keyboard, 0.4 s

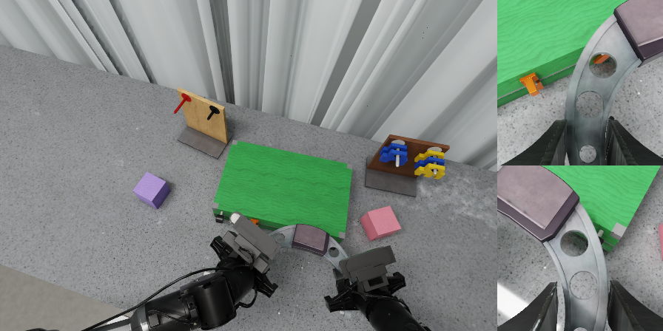R 195 660 98, -15 79 59, 95 -4 30, 35. L 19 663 133, 41 80 44, 76 -4 -64, 30. Camera 807, 0 89 45, 100 0 0

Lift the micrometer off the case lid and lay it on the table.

R> f19 s25 q1 x20 L> a1 f19 s28 q1 x17
